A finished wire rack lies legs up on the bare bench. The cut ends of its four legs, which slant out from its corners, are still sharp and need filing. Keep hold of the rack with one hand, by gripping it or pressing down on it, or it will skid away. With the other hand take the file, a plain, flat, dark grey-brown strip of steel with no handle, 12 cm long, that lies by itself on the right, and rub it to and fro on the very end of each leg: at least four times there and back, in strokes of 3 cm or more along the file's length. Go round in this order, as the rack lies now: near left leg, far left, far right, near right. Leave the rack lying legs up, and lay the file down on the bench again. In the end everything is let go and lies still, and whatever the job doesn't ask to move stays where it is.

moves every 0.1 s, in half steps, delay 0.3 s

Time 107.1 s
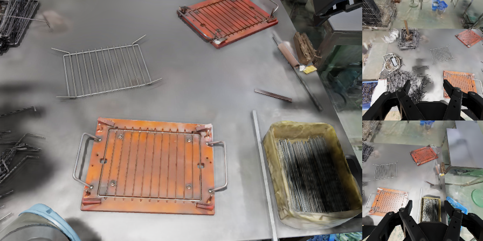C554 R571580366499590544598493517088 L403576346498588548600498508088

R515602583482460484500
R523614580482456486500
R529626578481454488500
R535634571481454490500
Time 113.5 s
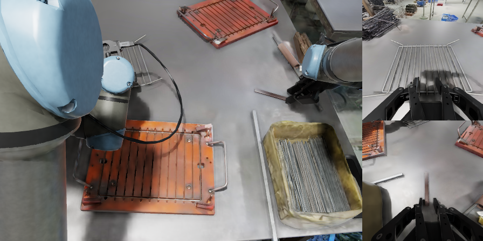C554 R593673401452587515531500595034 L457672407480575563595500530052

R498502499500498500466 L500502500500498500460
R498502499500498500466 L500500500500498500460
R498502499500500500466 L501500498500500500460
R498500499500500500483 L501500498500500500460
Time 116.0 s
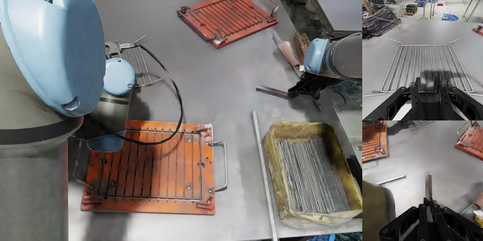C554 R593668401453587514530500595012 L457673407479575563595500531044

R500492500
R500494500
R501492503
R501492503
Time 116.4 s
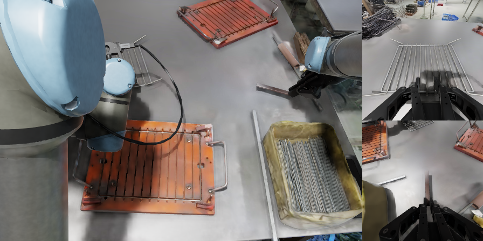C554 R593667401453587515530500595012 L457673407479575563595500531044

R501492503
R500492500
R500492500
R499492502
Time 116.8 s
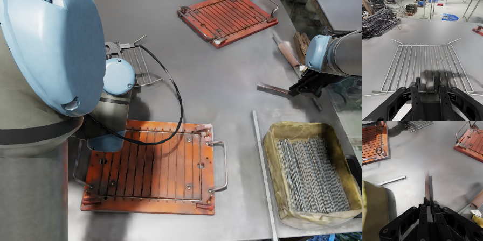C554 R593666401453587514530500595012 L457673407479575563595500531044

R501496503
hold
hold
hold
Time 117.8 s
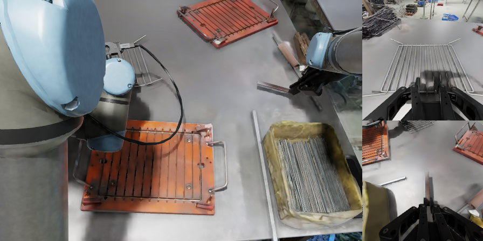C554 R591664403452587513527500596012 L457673407479575563595500531044

R261490607501434498490
R218490593499428497490
R185490567499422497490
R291494532501450498490
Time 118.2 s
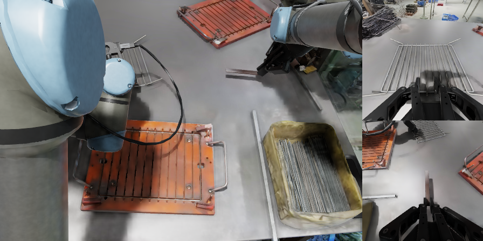C554 R559662422451587498495500600012 L457673407479575563595500531044

R282496505500448500490
R250494481500442500490
R278494483500448500490
R296498458500452500490
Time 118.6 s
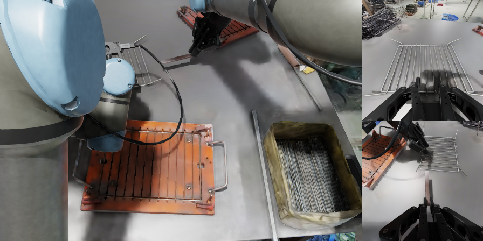C554 R515661430456588480459500591012 L457673407479575563595500531044

R283496435498448499490
R309496442500456500490
R345500434498464499490
R355500428500464500490
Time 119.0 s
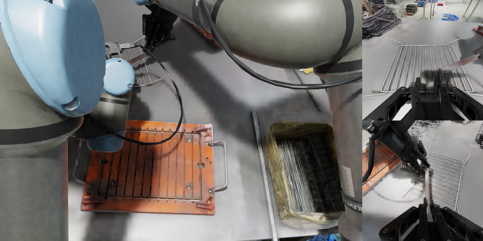C554 R469659423467588466428500569012 L457673407479575563595500531044

R334498412500458500490
R402502442500474500490
R458502473498490499490
R490504493
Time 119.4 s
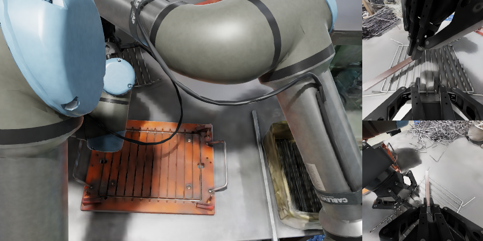C554 R440658410476588458413500550012 L457673407479575563595500531044

hold
hold
hold
hold
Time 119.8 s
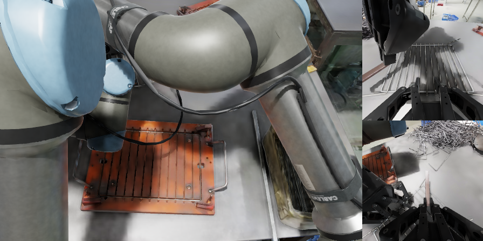C554 R435658407478588457411500546012 L457673407479575563595500531044

R500514500
R502526501
R502534501
R503532499
R503524499
R502518501
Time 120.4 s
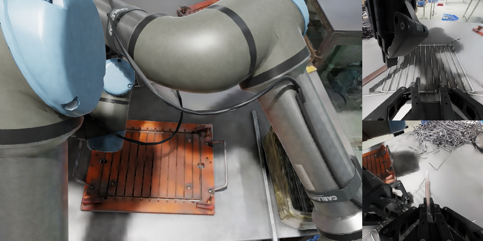C554 R435662407478587457411500546012 L457673407479575563595500531044

R496508491503502499490
R491504479
R486500470
R484496471
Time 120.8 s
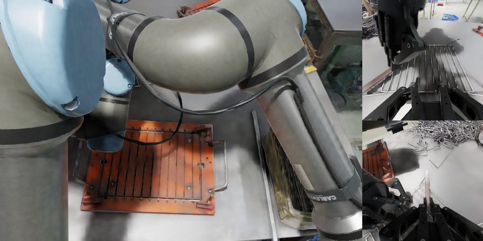C554 R435665407478588457411500546012 L457673407479575563595500531044

R484496471503498499490
R482496470
R484496471
R486496475
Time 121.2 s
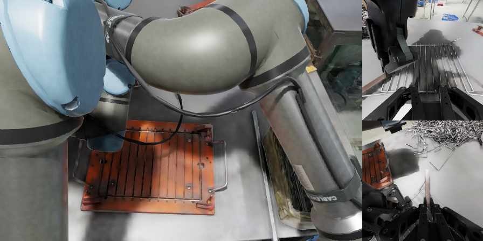C554 R432666401478588458411500546013 L457673407479575563595500531044

R497494496503500499490
R506494514
R514496530
R515500531
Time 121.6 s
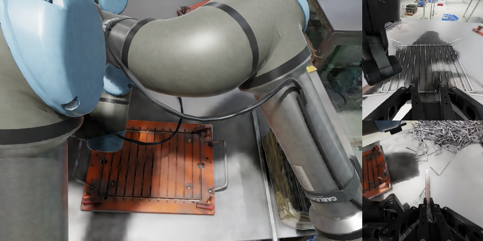C554 R430666397479589459411501546012 L457673407479575563595500531044

R517500532503500499490
R515500531
R518500530
R513500527
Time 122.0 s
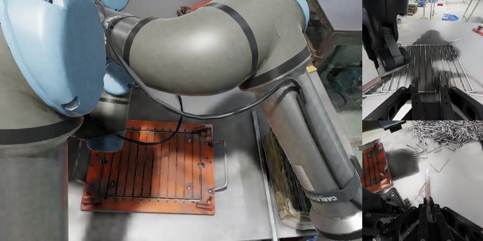C554 R432665402479589460411500546012 L457673407479575563595500531044

R504500505501500498490
R492500485
R486500470504500497490
R483494473
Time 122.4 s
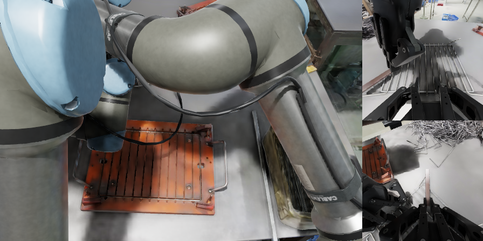C554 R435665407480590461411500546012 L457673407479575563595500531044

R483496473
R484496471
R485496469
R484494474503500499490
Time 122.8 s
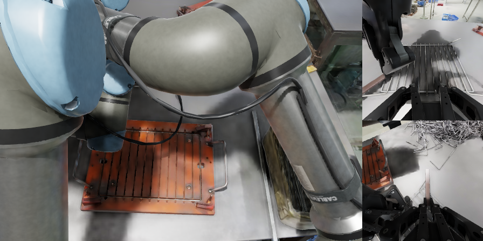C554 R432666401481590462411501546012 L457673407479575563595500531044

R496496495
R508496515
R515496531
R517500532503500499490
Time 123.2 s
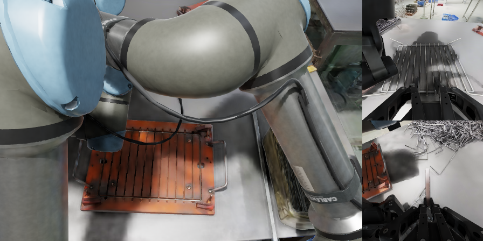C554 R430666397481591463411501546012 L457673407479575563595500531044

R515500531
R516500529
R515500531503500499490
R515500528
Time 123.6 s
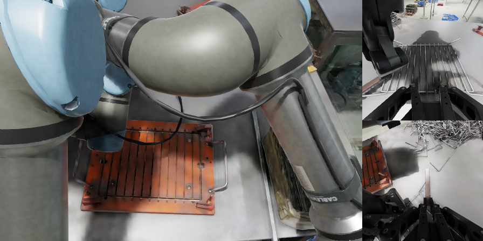C554 R433666402481591464411500546012 L457673407479575563595500531044

R503500506
R492500485
R486500470501500498490
R482494470
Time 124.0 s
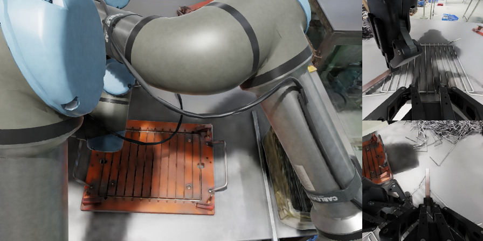C554 R435666407482592465411500546012 L457673407479575563595500531044

R484494471503500499490
R484496471
R485496472503500499490
R486496475
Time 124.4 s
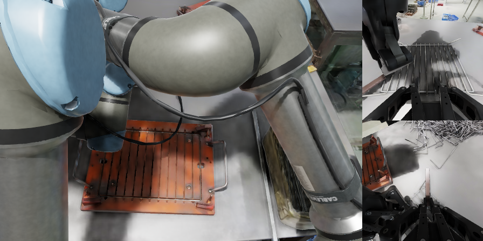C554 R432666401482592465411501546012 L457673407479575563595500531044

R496496495503500499490
R508496515
R514496530503500499490
R517500532
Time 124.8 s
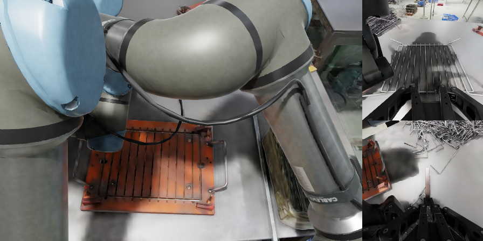C554 R430666397483593466411501546012 L457673407479575563595500531044

R515500531504500497490
R517500532
R515500531
R515500528
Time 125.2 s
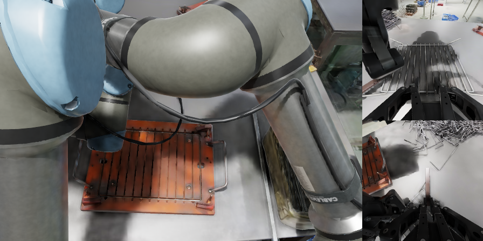C554 R433666402483593467411500546012 L457673407479575563595500531044

R503500504
R492500485503500499490
R485500472
R484494471
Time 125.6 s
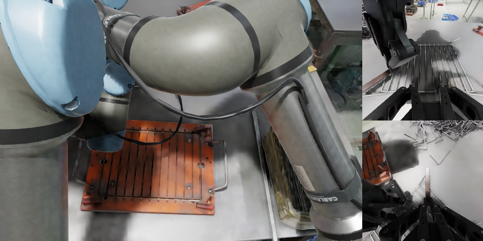C554 R435666407484593468411501546012 L457673407479575563595500531044

R485496472503500499490
R484494471
R484496471
R484496474
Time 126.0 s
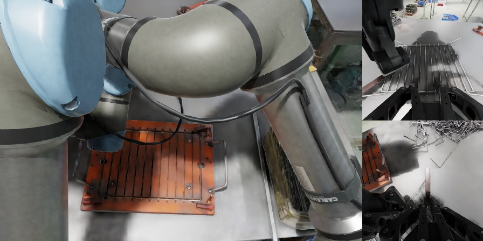C554 R432666401484594469412501547012 L457673407479575563595500531044

R496496495503498499490
R508496515
R515496531
R517500532503500499490
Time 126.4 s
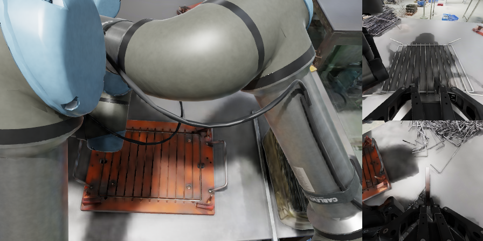C554 R430666397485594470411501546012 L457673407479575563595500531044

R515500531
R516500529
R515500531
R513500527501500498490
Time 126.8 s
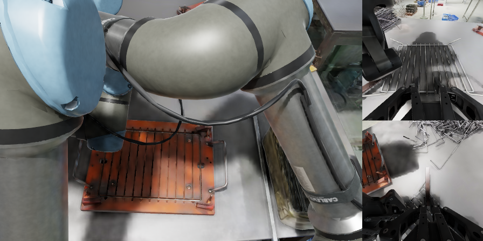C554 R433666402486595472411500546012 L457673407479575563595500531044

R503500506
R494500486503500499490
R486498470
R482494470503500499490
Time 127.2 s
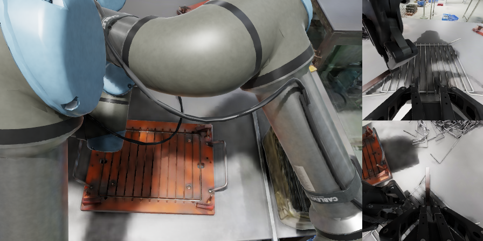C554 R435666407486595472411500546012 L457673407479575563595500531044

R484494471
R484496471503500499490
R485496472
R486496475503500499490
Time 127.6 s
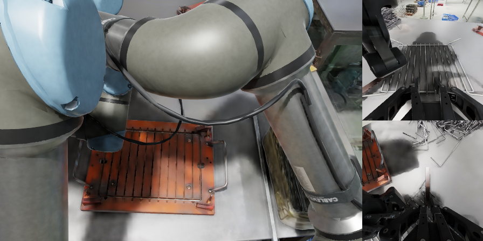C554 R432666401487595473411501546012 L457673407479575563595500531044

R497496496
R508496515503500499490
R514496530
R515500531503500499490
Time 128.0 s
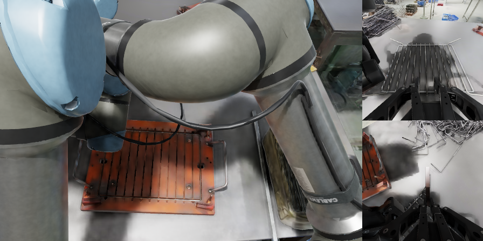C554 R430666397487596474411501546012 L457673407479575563595500531044

R515500528
R514500525
R512500524501500498490
R511500522
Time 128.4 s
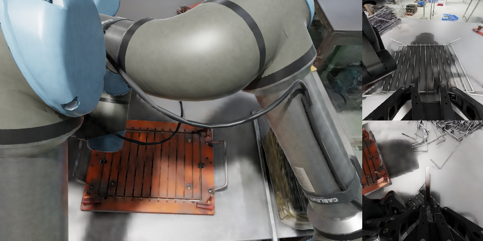C554 R432666402487596476411500546012 L457673407479575563595500531044

R510500519
R508500515
R504488509
R503476504
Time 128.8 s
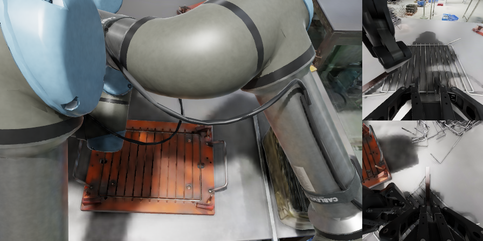C554 R434666406488596476411501546012 L457673407479575563595500531044

R502466501
R501460503
R501464503
R501476503
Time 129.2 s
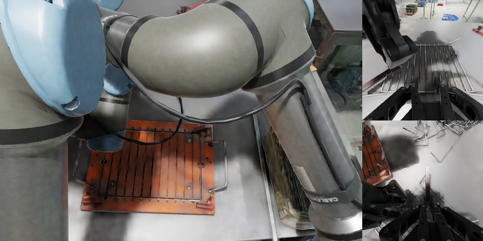C554 R435663407488596476411501546012 L457673407479575563595500531044

R499486502
R499492502
R499494502
R501496503
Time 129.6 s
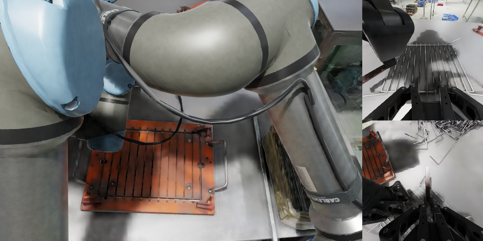C554 R435660407488596476411501546012 L457673407479575563595500531044

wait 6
R499500502503502499490
R497502510505510498490
R496506520510520498490
R493508530510532498490
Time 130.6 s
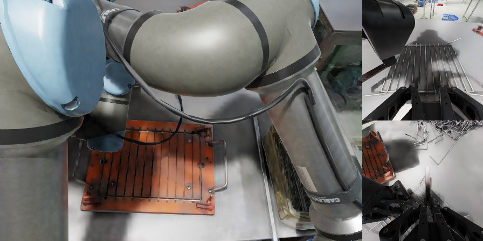C554 R435659407488596476411501546012 L457673407479575563595500531044

R491510538513540500490
R491510547515548501490
R494512554515552501490
R494506558516558504490
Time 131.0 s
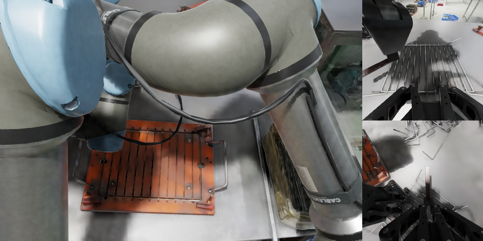C554 R434659412485598485421497561012 L457673407479575563595500531044

R494504558514560507490
R495506556515560510490
R496498554514558512490
R499500549512554511490
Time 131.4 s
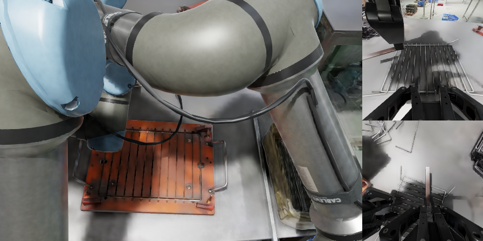C554 R433661423481598502448488584012 L457673407479575563595500531044

R499496545510548512490
R499496536508540511490
R500500525506530510490
R501504514503518506490
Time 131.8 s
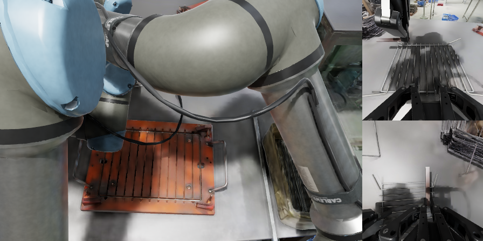C554 R432659433477596518481478596012 L457673407479575563595500531044

R502504505501508503490
hold
hold
hold
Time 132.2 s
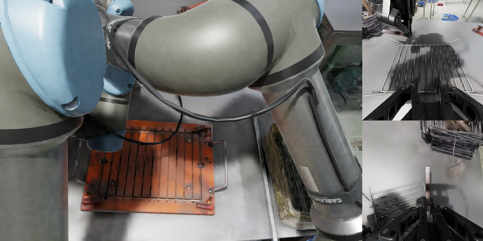C554 R432659436475594524496474597012 L457673407479575563595500531044

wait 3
R500514500
R500526500
R500534500
R501536498501502498490
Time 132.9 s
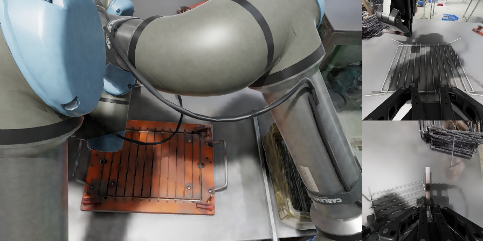C554 R432659436475594524496475597012 L457673407479575563595500531044

R501524498
R498516499
R496510498
R485508499
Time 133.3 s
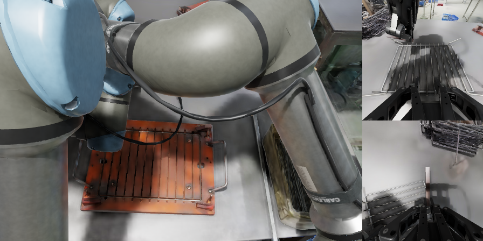C554 R433665436476594524497474597012 L457673407479575563595500531044

R474504498
R465504497
R465502497
R463502497499500497490
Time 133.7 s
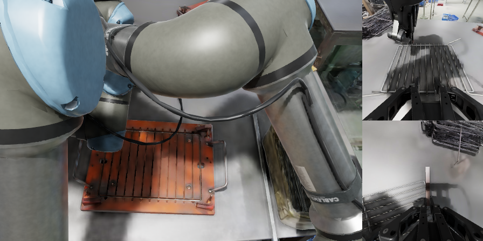C554 R431666436476594524497474597012 L457673407479575563595500531044

R463500497
R463502497
R470502498501500498490
R494502499
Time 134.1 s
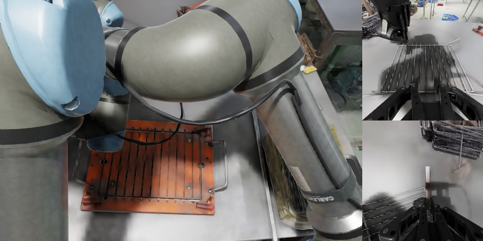C554 R425666436477594524497475597012 L457673407479575563595500531044

R516502499
R531502501499500497490
R532496503
R532496503
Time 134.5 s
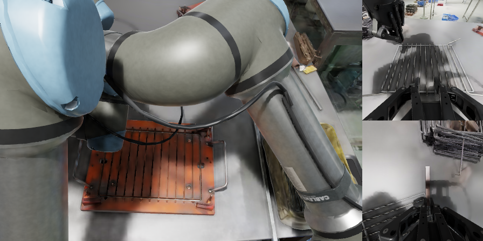C554 R423667435478595524496474597012 L457673407479575563595500531044

R533496502501500498490
R531496501
R527494501
R504494502
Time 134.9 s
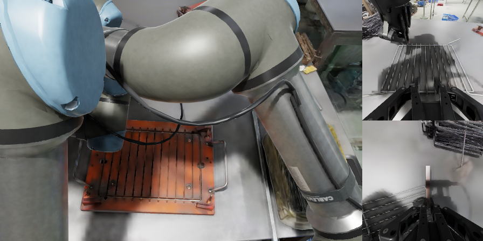C554 R429667436480595524496475597012 L457673407479575563595500531044

R479494500501502498490
R464496499
R463502497
R465502497
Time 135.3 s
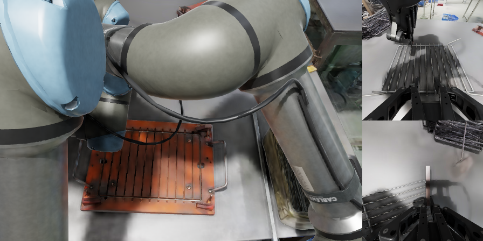C554 R431666436481595524497474597012 L457673407479575563595500531044

R464500499
R465500497501500498490
R470500498
R492502498
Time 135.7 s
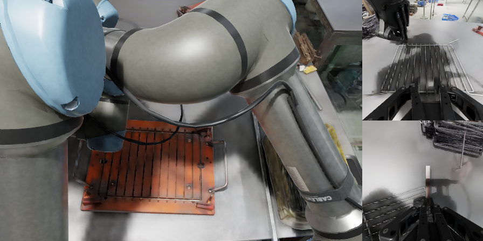C554 R425666436482595525497474597012 L457673407479575563595500531044

R515502501499500497490
R531502501
R535498503
R533496502
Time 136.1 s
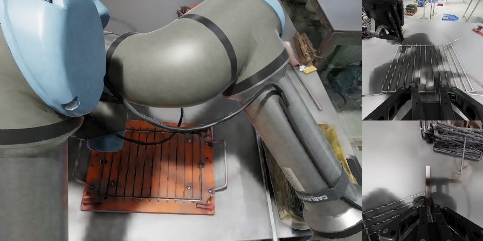C554 R422667435483595525497474597012 L457673407479575563595500531044

R530494502501500498490
R530494502
R526494502
R504496502
